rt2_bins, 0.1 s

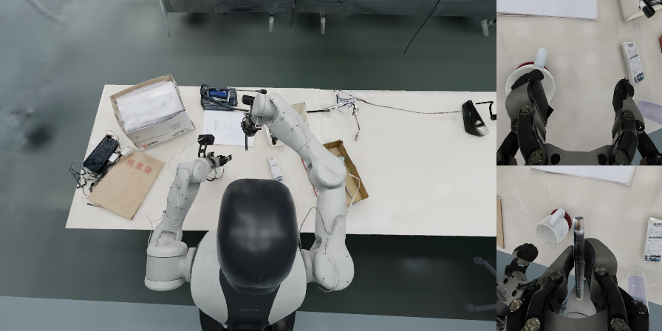R 550 18 265, 7 34 -94, 6 -94 -34, 11. L 444 129 200, 54 -36 -76, -10 -92 37, 76. Camera 50 2 1277, 31 0 -95, 2 -100 0

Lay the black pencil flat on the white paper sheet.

0 129 127 128 127 127 128 255 127 117 141 108 130 133 160
